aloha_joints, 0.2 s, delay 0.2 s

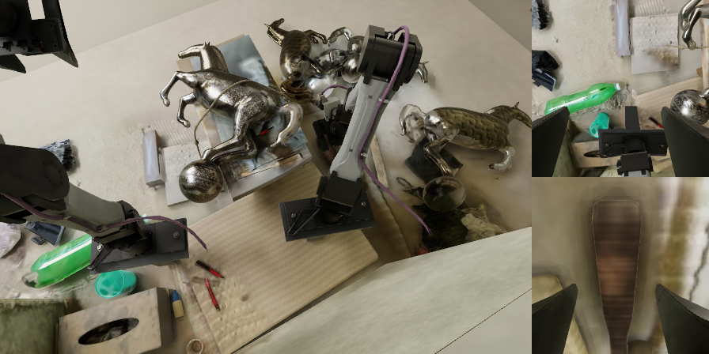R joints -27 134 43 16 -12 -37, 272 -350 64, 33 7 -94, 20 -98 0, 74. L joints 11 86 111 -87 4 10, 278 276 551, 47 2 -88, 0 -100 -2, 87. Camera -165 -44 946, 37 -6 -93, -16 -99 0
[0.183, 1.504, 1.944, -1.525, 0.074, 0.170, 1.00, -0.468, 2.331, 0.749, 0.281, -0.208, -0.643, 0.85]

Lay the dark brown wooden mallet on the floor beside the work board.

[0.183, 1.504, 1.944, -1.525, 0.074, 0.170, 1.00, -0.474, 2.451, 0.785, 0.353, -0.209, -0.652, 0.85]
